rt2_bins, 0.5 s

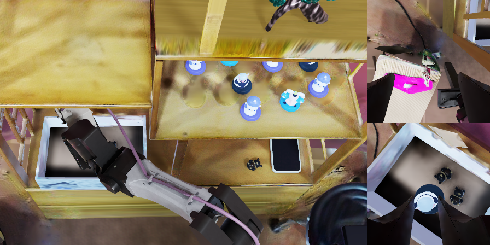R 327 125 135, 65 44 -62, 57 -82 2, 32. L 280 391 308, 45 -4 -89, -3 -100 3, 87. Camera -110 -6 1166, 43 -10 -90, -3 -100 9

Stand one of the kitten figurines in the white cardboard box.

0 160 157 108 126 132 135 213 128 128 128 128 128 128 0
